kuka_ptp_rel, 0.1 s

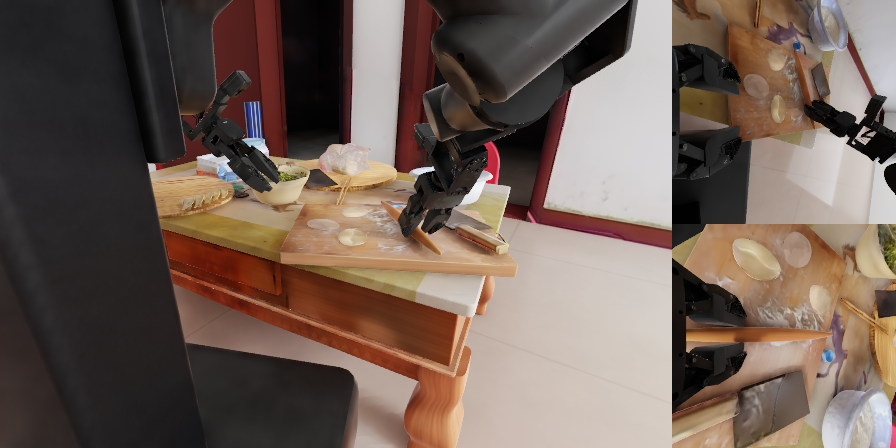R joints 44 -38 -21 -124 -19 43 28, 273 -387 47, 48 24 -84, 44 -90 0, 26. L joints -16 39 -57 -141 13 63 -26, 225 -73 148, 7 -71 -71, -100 -9 -1, 49. Camera -467 -354 363, 90 18 -39, 20 -98 0

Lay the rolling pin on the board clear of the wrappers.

R: PTP_REL {A1 -0.35, A2 -0.15, A3 0.03, A4 -0.03, A5 -0.23, A6 0.60, A7 0.12}
R: GRIP(41.0)
L: GRIP(49.7)
